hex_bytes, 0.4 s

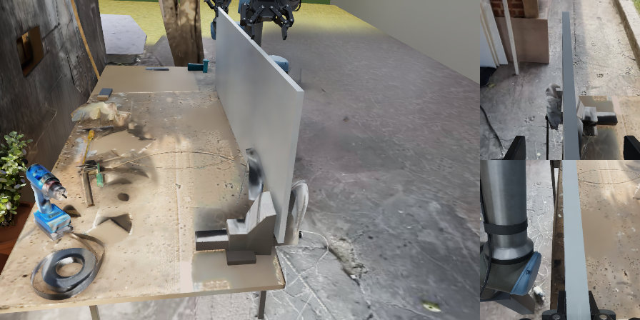R -78 400 2034, 12 76 -63, -98 1 -18, 18. L 98 268 1083, 13 67 -73, -98 0 -17, 87. Camera 804, 3 53 85, 100 -6 0

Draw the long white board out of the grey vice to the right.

7F17EA7F27FA809808FFD80080080080080080000F
